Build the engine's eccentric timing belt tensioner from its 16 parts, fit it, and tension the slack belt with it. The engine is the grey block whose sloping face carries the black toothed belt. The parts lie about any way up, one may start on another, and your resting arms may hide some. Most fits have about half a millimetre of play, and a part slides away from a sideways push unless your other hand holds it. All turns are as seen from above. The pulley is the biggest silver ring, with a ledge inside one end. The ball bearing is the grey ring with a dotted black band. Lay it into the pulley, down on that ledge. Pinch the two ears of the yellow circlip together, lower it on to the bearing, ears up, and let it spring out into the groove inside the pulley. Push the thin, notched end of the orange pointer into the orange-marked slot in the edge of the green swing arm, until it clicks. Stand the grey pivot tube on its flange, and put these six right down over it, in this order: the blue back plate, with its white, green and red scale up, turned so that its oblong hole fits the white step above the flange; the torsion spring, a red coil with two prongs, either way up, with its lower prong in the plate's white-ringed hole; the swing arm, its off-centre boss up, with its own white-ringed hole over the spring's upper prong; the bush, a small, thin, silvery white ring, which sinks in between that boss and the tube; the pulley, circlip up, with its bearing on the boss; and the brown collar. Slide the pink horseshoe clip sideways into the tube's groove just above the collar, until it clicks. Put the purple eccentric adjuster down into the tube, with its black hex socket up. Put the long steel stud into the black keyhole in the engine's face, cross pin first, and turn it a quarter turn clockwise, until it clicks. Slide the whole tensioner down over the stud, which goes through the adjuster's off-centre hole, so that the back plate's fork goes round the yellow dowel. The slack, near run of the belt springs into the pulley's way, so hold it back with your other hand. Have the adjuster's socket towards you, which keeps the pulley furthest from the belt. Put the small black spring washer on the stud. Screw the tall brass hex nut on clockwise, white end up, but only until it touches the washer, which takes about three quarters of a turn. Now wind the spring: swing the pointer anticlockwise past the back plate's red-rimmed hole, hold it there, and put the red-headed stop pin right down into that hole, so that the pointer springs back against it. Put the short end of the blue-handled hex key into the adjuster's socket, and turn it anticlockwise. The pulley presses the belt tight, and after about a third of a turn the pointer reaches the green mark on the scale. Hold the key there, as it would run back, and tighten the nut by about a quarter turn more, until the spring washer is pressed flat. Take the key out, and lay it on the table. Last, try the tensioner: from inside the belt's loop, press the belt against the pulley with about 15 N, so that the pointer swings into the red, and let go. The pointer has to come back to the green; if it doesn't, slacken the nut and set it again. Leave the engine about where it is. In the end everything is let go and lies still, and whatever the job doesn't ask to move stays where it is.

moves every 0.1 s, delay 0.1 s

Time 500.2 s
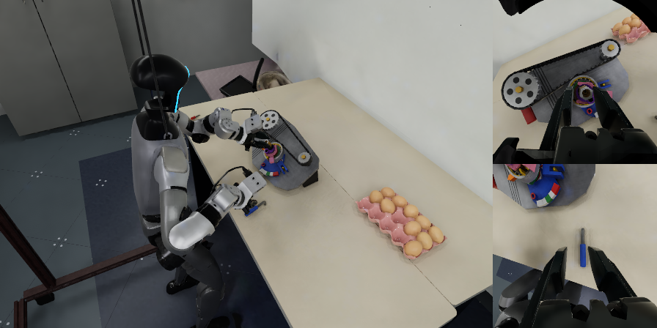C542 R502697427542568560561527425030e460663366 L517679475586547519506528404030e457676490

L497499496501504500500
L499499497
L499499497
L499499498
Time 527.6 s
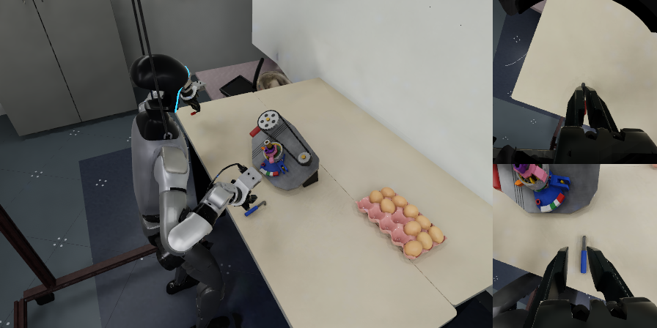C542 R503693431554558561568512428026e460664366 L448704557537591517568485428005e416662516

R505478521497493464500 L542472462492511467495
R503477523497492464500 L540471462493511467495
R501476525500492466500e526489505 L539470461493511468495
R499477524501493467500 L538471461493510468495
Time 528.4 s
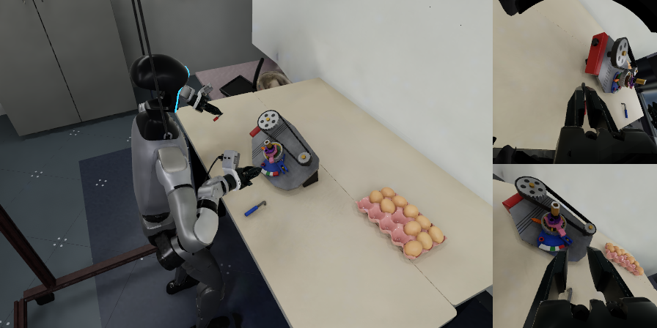C542 R507679445572508569563451440026e468667371 L475689531589544488522436427005e415677507

R496486519496493464500 L531466443493514472495
R492489519497492465500 L528466438493515475495
R490491519497492464500 L525467435493515477495e516518475
R487494518497492464500 L524468434493515479495e512515475
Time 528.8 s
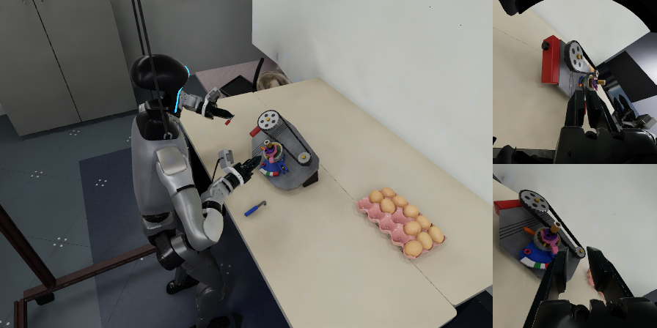C542 R506674453562479575538423448026e472671376 L488677508595507469484426434005e423686497

R485496517497492464500 L524467433493515478495
R483498516497492465500 L521471439493514480495
R483499516497492465500 L518474447495512482495
R483499516497492465500 L514482460497510487495
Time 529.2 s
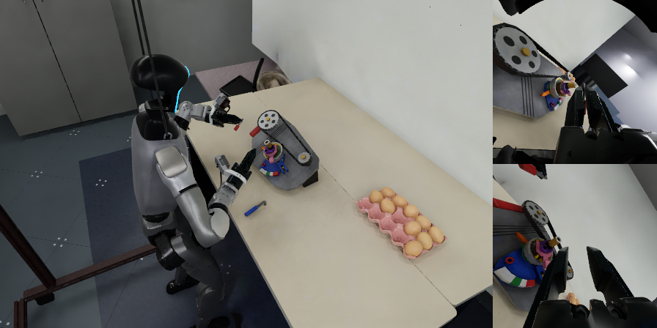C542 R503673458545461580510413452026e475674380 L495668490589484458460428443005e427690489

R484499516497492464500 L511486467498508490495
R484500516497492464500 L506492480499505495495
R483501516496492465500 L502495487499503497495
R484501515497493467500 L500496493500502498495
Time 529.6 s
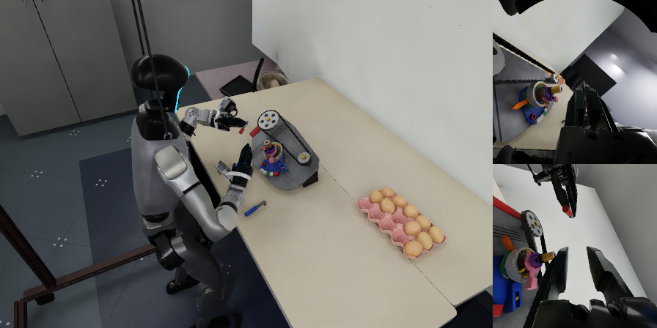C542 R498672464515450586472415455026e480675386 L499664482584475453450431448005e431692485

R485500514497493468500 L500497494
R489500511498494474500 L500498494
R491500508498495479500 L500498494
R494499505500497489500e501502505 L500498494
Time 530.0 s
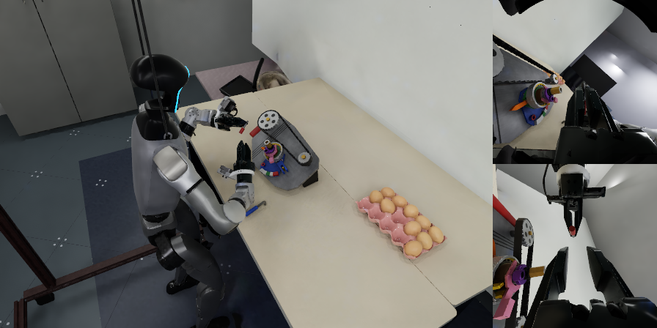C542 R495673468494452588451425456026e483675390 L499664482585475453450431447005e431692484

R496498503501499495500e499503502 L500498494
R499497501 L500498494
R500497501 L500498494
R500497501 L500498494
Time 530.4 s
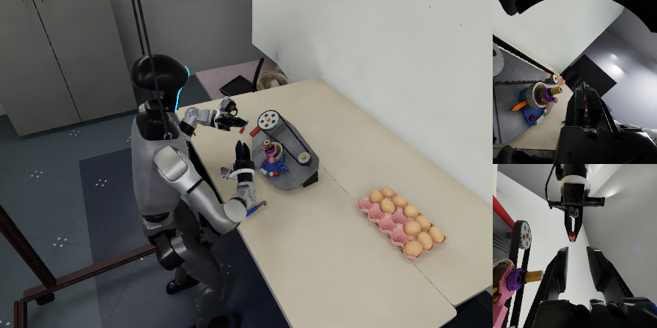C542 R494673468490453588448428455026e484675391 L499664481584475453450431447005e431692484

R500497501 L500498495
R500497501 L499498496
R500497501 L499498496
R500497501 L500498496
R500497501 L500498496
R500497501 L500498496
R500497501 L500498496
R500498501 L500498496
L499498496
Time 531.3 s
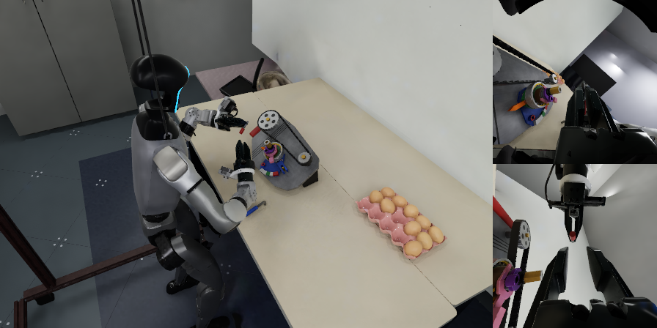C542 R494673469490452587447428455026e484675391 L499664481584475452450431448005e431692484

L499499496
L499499497
L499499498
hold
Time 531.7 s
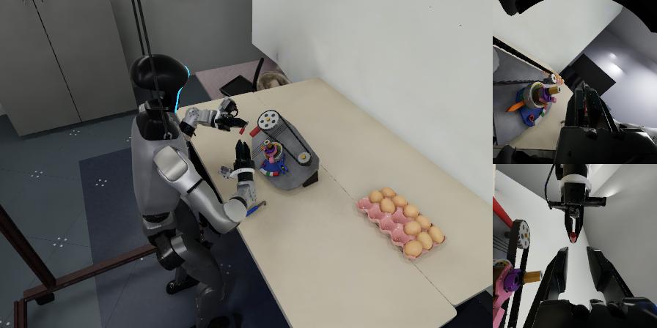C542 R494672469490452587447428455026e484675391 L499663480584474452449432448005e431692484

L499499498
L500499498
L500499498
hold
R499500504
R499499508501499501500
R500499511502498502500
R500501512501498502500
R500502507
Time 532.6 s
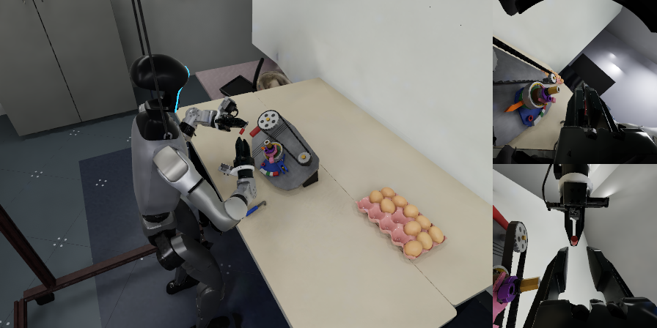C542 R493671472488450586448429452026e484676394 L499663480584474452449431448005e431692484

R500502502
hold
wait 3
R500499502502503503500
R500497504504506505500
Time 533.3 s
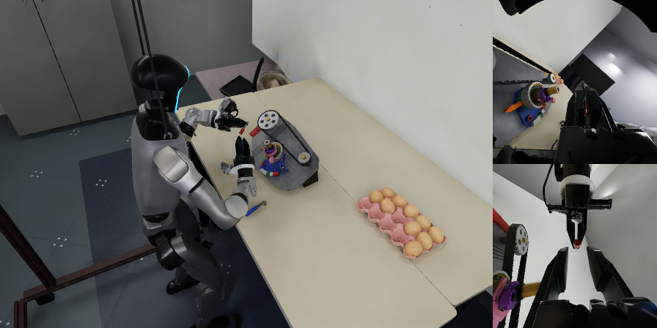C542 R493672473489450586449429452026e484677396 L499663480583474451448431449005e431692484

R500495506505507505500
R500493507504506504500
R500493507502504502500
R500493507
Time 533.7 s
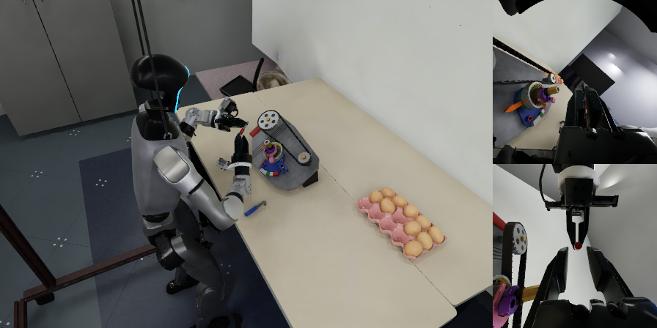C542 R493670476497446584449428452026e483679397 L499663480583474451448431449005e431692484

R500495505
R499496503
R499497501
R499497500
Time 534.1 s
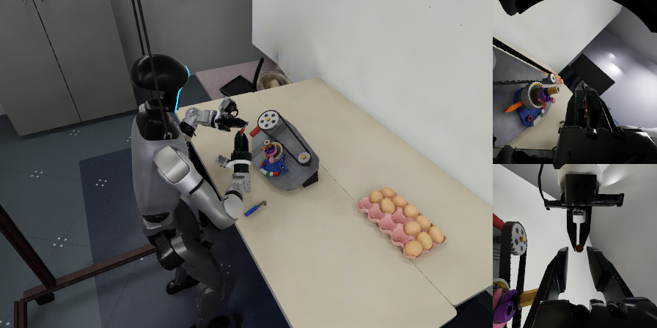C542 R493670477498447585449428453026e483680398 L499663480583474451448431449005e431692484

R499497500
R499498500
R499498500
R499498500
R499498500
R499498500
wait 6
R499500502
R499499503
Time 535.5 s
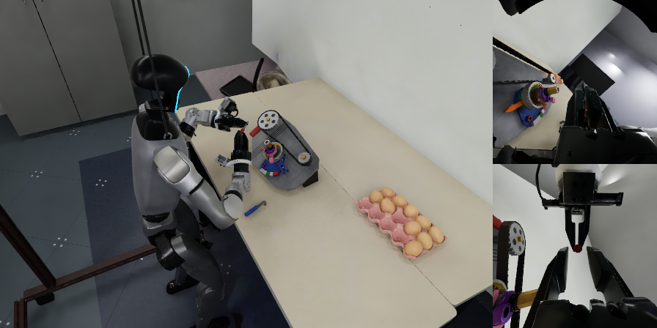C542 R493669477498446584449428453026e483680398 L499663480583474451448431449005e431692484

R499499502
hold
hold
hold
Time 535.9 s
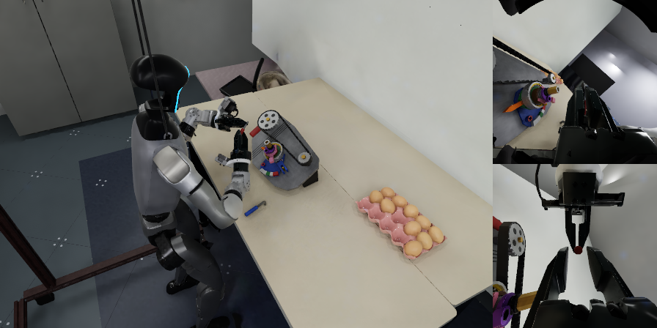C542 R493669478499446584449428453026e483680398 L499663480583474451448431449005e431692484

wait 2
R500500500500500500473
R500500500500500500473
R500500500500500500488
R500500500500500500490
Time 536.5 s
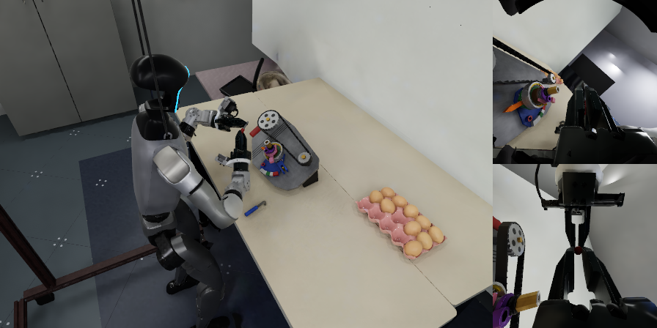C542 R493669478498446584449428453010e483680399 L499663480583474451448431449005e431692484

R500500500500500500490
R500500500500500500490
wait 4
L500500500500500500515
L500500500500500500515
L500500500500500500511
hold
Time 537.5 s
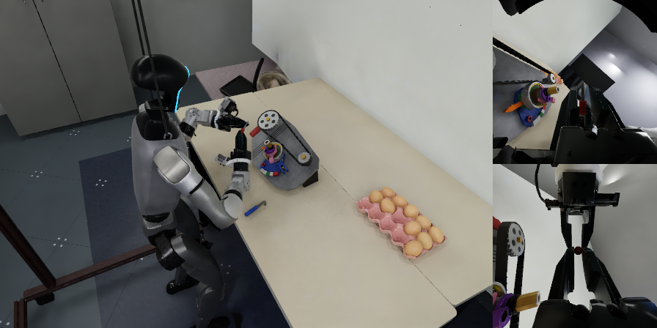C542 R493669478499446584449428453010e483680399 L499663480583474451448431449019e430692484

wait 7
L490503506
L481506511
L476509513508502498531
L477508511516504495531
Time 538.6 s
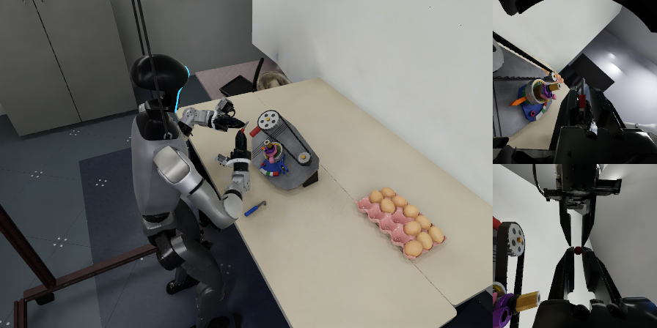C542 R493669478498446584449428453010e483680398 L495665482583474450448432449026e427691486

R501500499500499506490 L484509509526504493517
R502500498499498512490 L489509505531505492500
R505501495498497521490 L493510504534505491500
R507502493497496528490 L493511504534505491500
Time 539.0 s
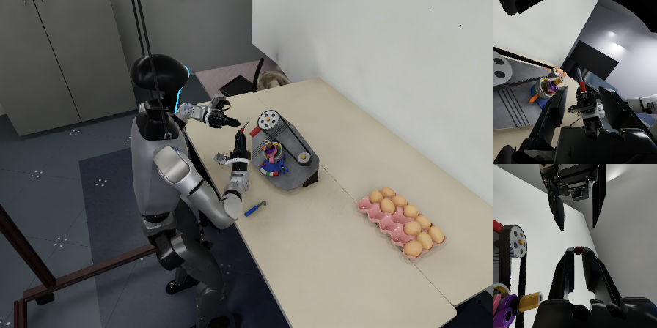C542 R493669477501446584456424452010e482680397 L489667484577483438438454436049e420689493

R507501493497495532490 L497516506534505490500
R507500493497495533490 L499521508534505490500
R507500493497495534490 L505530512535504491500
R507500493497495534490 L508536514535504491500
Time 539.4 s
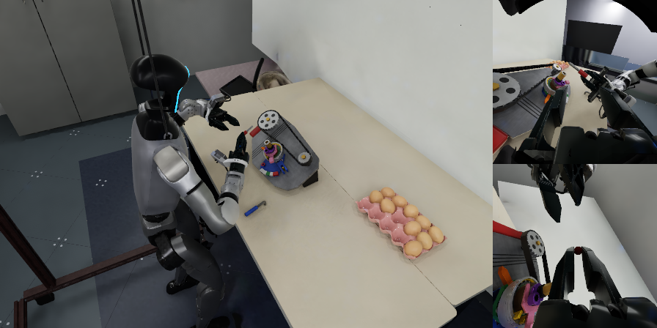C542 R495669475515454587488412455010e481679392 L488672485570500428429490431049e418685499

R506500493497495534490 L513541516536504491500
R506501493497495534490 L515545518536505491500
R506501493497494534490 L515546518535505492500
R506501493497494535490 L514545518534504493500
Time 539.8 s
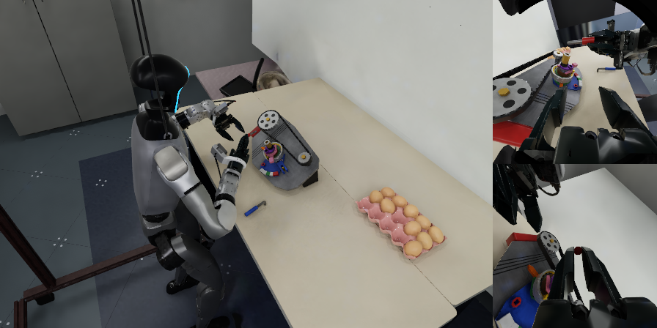C542 R498670472528468591531414460010e479677387 L493687489566524428425530441049e422684501

R505501492497495535490e492496487 L511537515527503494500
R505501492497495535490e492496488 L508529513521502495500
R506501492497495534490 L504516509512501497500
R506500492497495533490 L501508507506500499500
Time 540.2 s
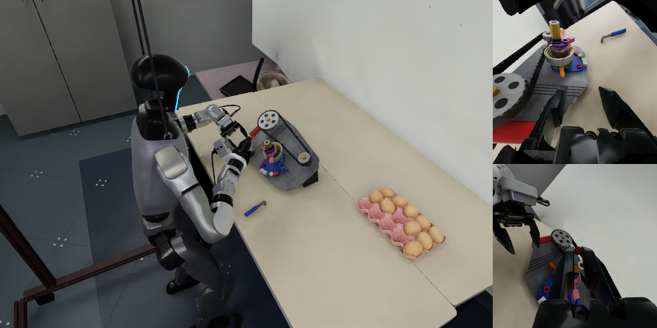C542 R499670470532485594566432467010e478674382 L496697493564538433425549455049e425684501

R505502492497495534490 L500502505503499500500
R505502492497495534490 L500501505
R505503492497496535490 L500500505
R506503492496496535490 L501500505
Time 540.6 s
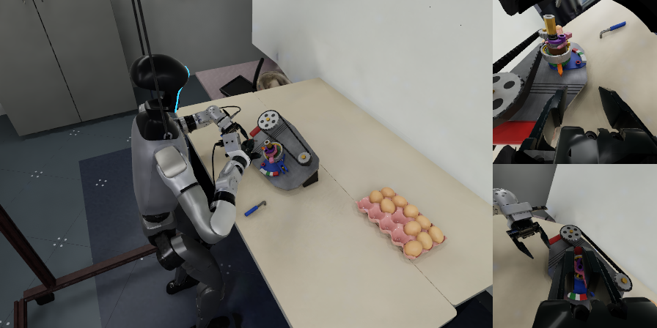C542 R501670467529501596589463474010e479670380 L496698493564538433425549456049e426684501

R508504500495501533490 L500500505
R511505508493506531490 L500500505e498497504
R514513522488516521490 L500500505
R517520530484524513490 L500499505
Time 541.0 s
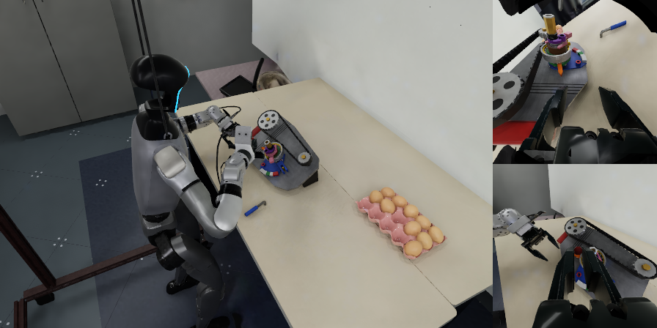C542 R504669470530514594595490472010e483668384 L497698493564539434425550457049e425684501

R515525534481527505490 L500499505
R517529530479528501490 L500499505
R517526522482523499490 L500499506
R517522515486519499490 L500499506
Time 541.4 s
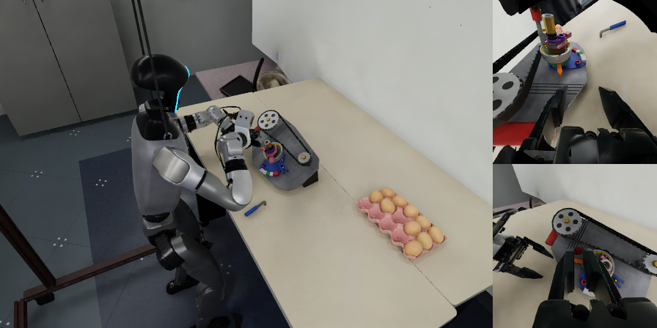C542 R507673484552532579585489448010e491671407 L497698492564539434425550457049e425684502

R516520507492512499490 L500499506
R513518505496506500490 L500499506
R511510501499504499490 L500499506
R506505500 L500498505
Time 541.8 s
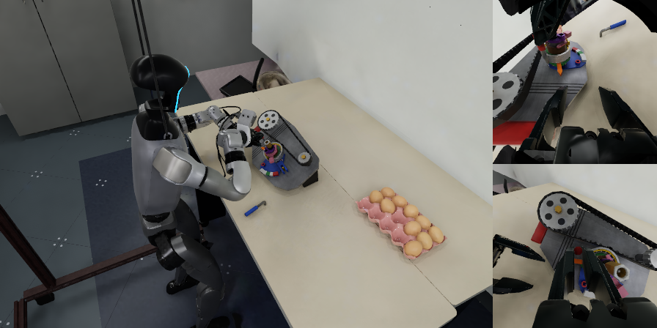C542 R511680487562539568578483439010e491671416 L497698493564539434425550457049e425683502

R503502500 L500499504
R503501500 L500499503
R503501499 L500499503
R502501499 L500499503
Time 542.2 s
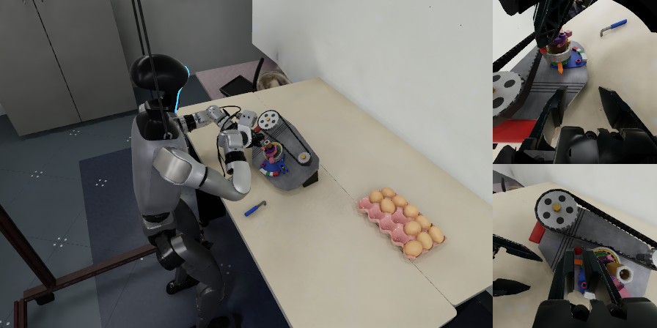C542 R511681488562539568577483439010e491672416 L497698493564539434425550457049e425683502

R502500499 L500499503
R503500499 L500499503
R502500499 L500499503
R502500499 L500499502
R502500499
R502500499
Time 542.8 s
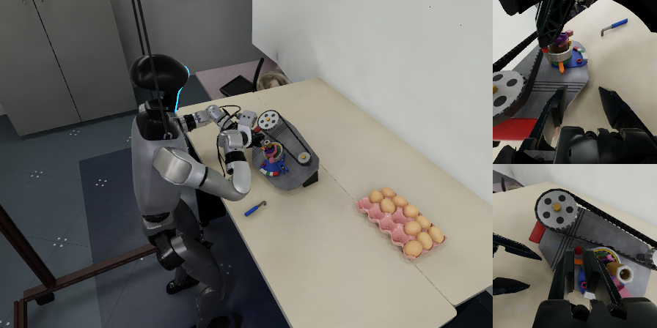C542 R511681487562539568577483439010e491672416 L497698494565539435425550456049e425683502

R502500499
R502500499
R502500499
R502500500
R502500500
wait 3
R503506501
R503512502
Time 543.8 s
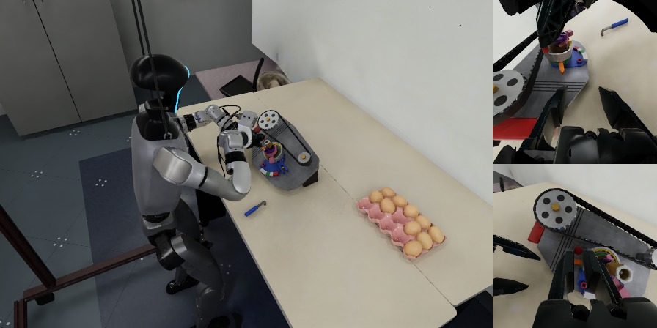C542 R512681487563539568577483438011e490672416 L497698494565539435425550456049e425683502

R504515503
R503514503
R501511502
R498510500
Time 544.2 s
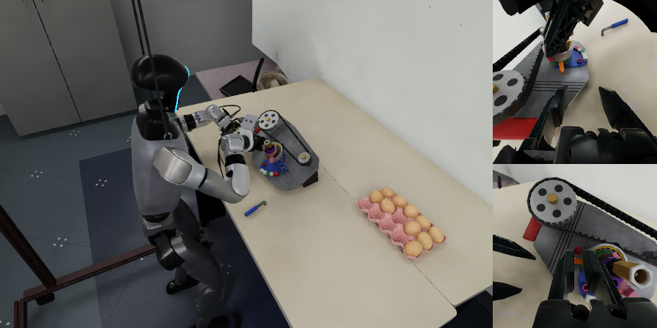C542 R513686488563539567577483438011e490674416 L497698494565539435425550456049e425683502

R494509497
R491508495
R489506493
R490506491
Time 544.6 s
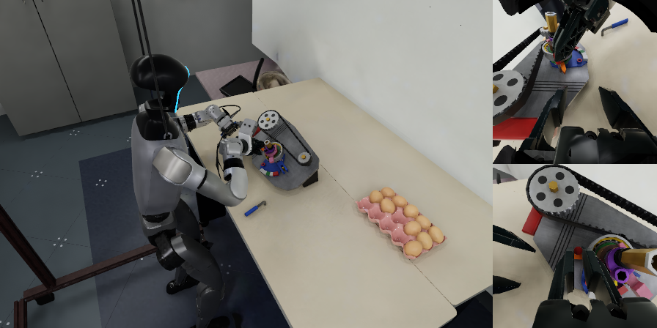C542 R512689487563539567577483438011e488676414 L497698494565539435425550456049e425683502

R491506490
R492505490
R493505489
R493505488
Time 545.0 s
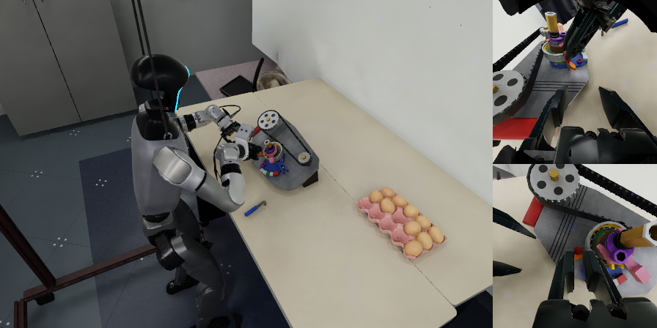C542 R509692483563539567576483438011e487677410 L497698494565539435425550456049e425683502

R495504488
R496503489
R497502491
R497502492
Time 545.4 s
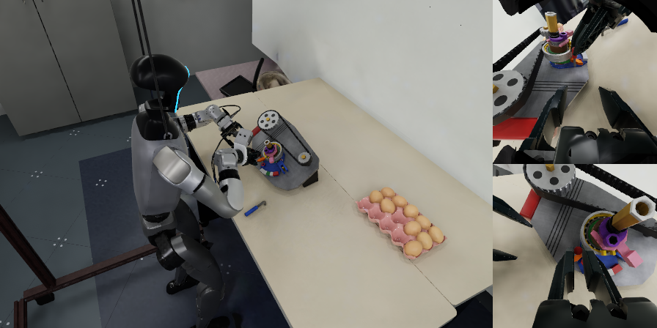C542 R508693478563539567576483438011e486678406 L497698494565539435425550456049e425683502

R497502496
R497501498
R497501500
R497501500
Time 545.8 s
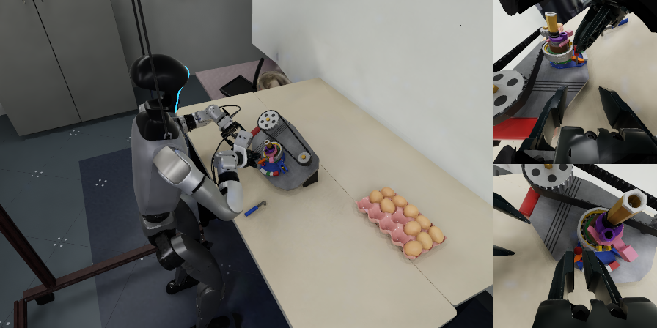C542 R508693477563538567576483438011e486678404 L497698494565539435425550456049e425683502

R498501500
R498501500
R498501500
R498501500
R498501500
R498501500
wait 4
R500499498
R499497497
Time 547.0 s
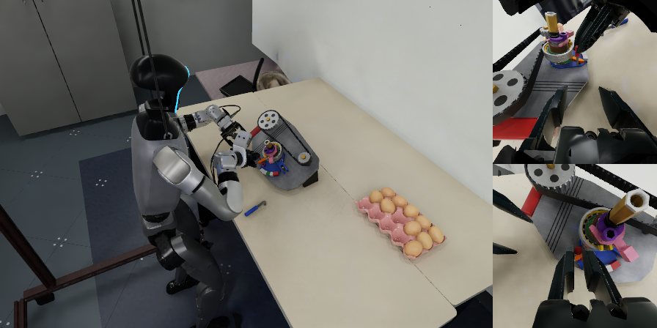C542 R507693477563538568577483438011e485678403 L497698494565539435425550456049e425683502

R499497495
R500498493
R502500493
R502500494
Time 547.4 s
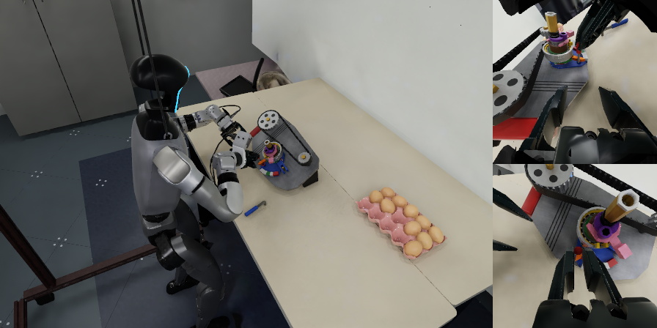C542 R507693475563539567577482438011e485678402 L497698494565539435425550456049e425683502

R502500495
R502499495
R503499496
R503499496
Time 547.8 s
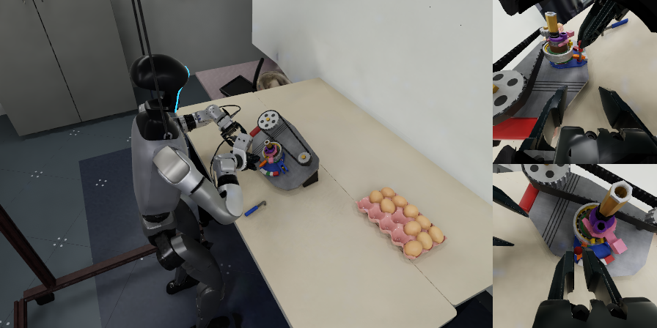C542 R507693473563539567577483439011e485678400 L497698494565539435425550456049e425683502

R503498497
R502498498
R502498500
R502499500
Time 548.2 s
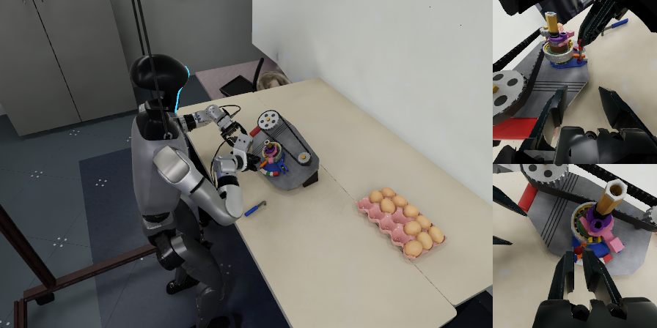C542 R508693472562539568577483439011e485677399 L497698494565539435425550456049e425683502

R502499500
R502499500
R502499500
R502499500
R502499500
R502499500
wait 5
R501501501
R501502501
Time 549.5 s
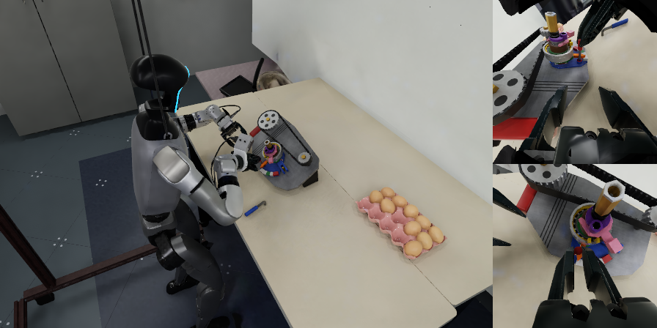C542 R508693472563539568577483438011e485677399 L497698494565539435425550456049e425683502

R502503501
R501503502
R500504502
R501505501
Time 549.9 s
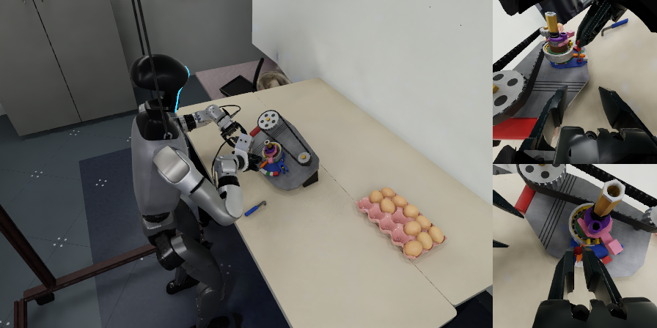C542 R509693472563538568577483438011e485677399 L497698494565539435425550456049e425683502

R501506501
R501505501
hold
hold
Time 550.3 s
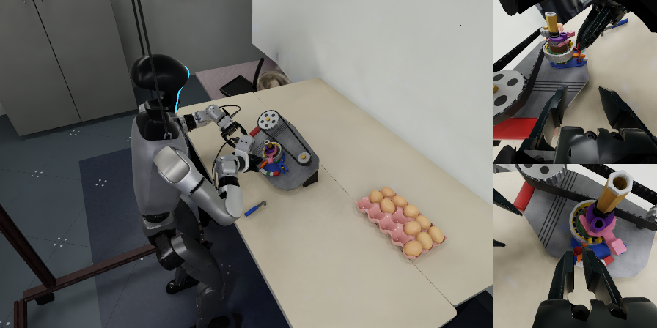C542 R509695473563539568577483438011e485678399 L497698494565539435425550456049e425683502

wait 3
R500501500
R500502501
R501503501
R501503501
R500503501
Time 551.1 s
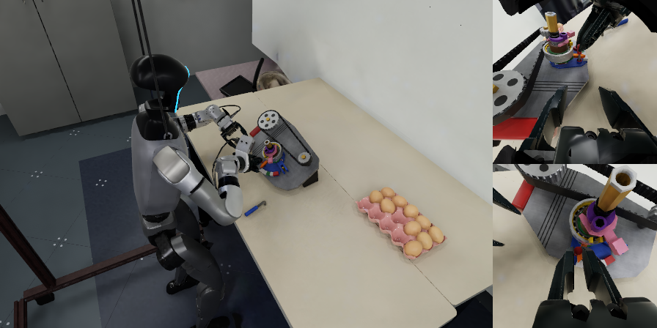C542 R510695473563539567577483438011e485678399 L497698494565539435425550456049e425683502

R500503501
R500503501
R501503501
R501503501
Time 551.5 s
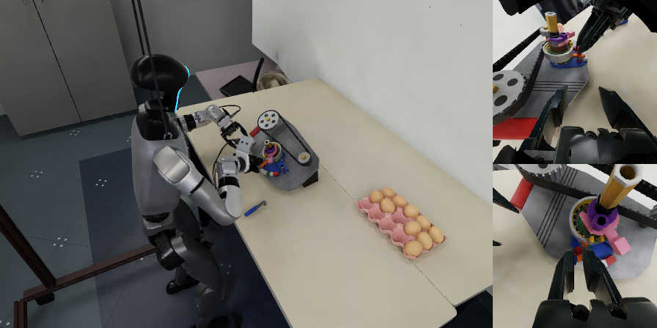C542 R510696473563538567577483438011e485678399 L497698494565539435425550456049e425683502

R501503500
R502504500
R502504501
R502505501
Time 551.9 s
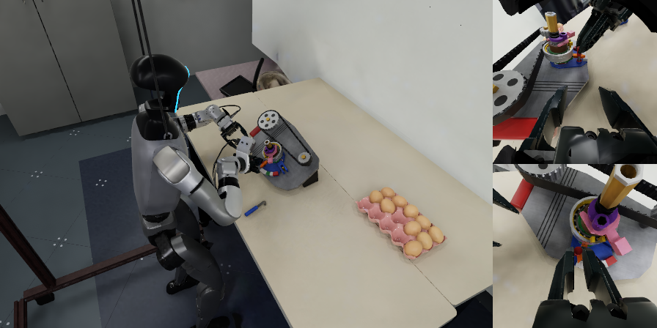C542 R510696474563537568577483438011e484678399 L497698494565539435425550456049e425683502

R502506501
R502506500
R501506499
R501506499
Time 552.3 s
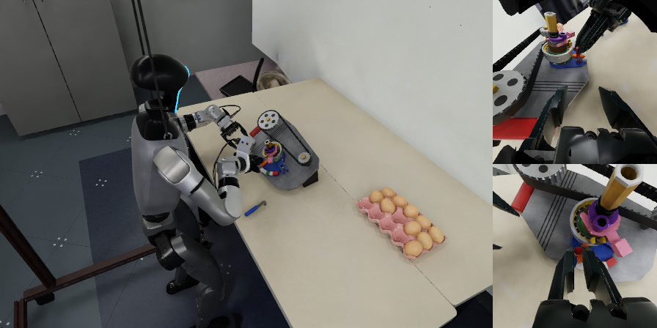C542 R510696474563536568576484438011e484679400 L497698494565539435425550456049e425683502

R501506499
R501506499
R501506499
R501507499
R501506499
R501506499
R501506498
R501507499
R501506499
R501506498
R501507498
R501506499
R500508498
R500509497
R500509498
R500509498497500502490
R500510498497500502490
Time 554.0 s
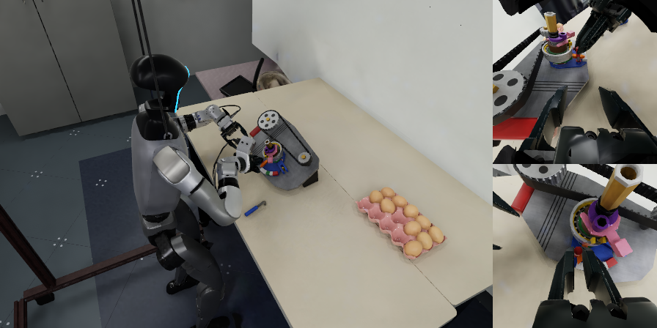C542 R510696474564535569576484438010e484679400 L497698494565539435425550456049e425683502

R500511498497500502490
R501511498497500502490
R501512498497499502490
R501512498496499502490
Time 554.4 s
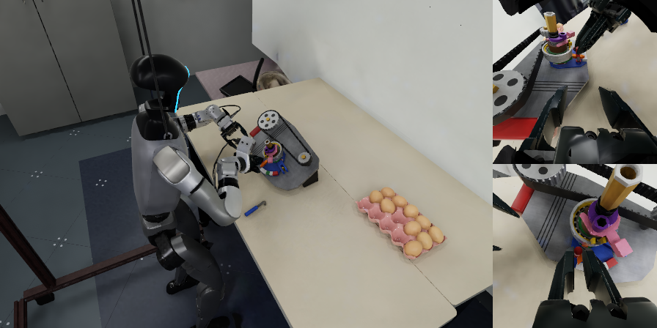C542 R511696474564535569576484437010e484679400 L497698494565539435425550456049e425683502

R501512497496499502490
R501512497496500502490
R500512497495500502490
R500512497495500502490
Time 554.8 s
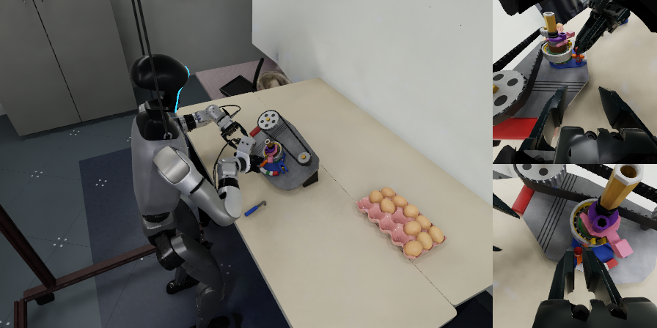C542 R511696475563534569576485437010e484679399 L497698494565539435425550456049e425683502

R500512497495500502490
R500511497496500502490
R500511497496500502490
R500511497496500502490
R500512497495499502490
R500512497495499502490
R500512497495500502490
R500512497496500502490
R500511497496500502490
R500511497496499502490
R500512497495499502490
R500510497495499502490
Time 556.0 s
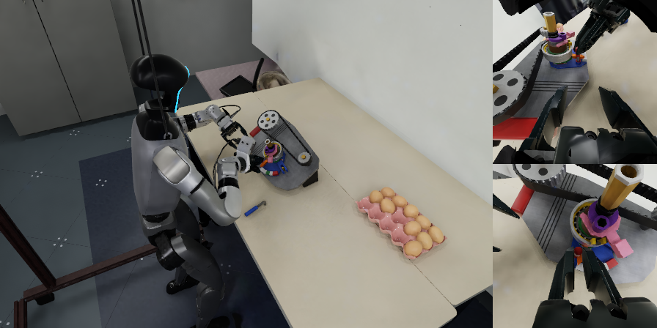C542 R511696475564534569576485437010e484679400 L497698494565539435425550456049e425683502

R500508497495500502490
R500505497496500502490
R500503497496500502490
R499503497497500502490
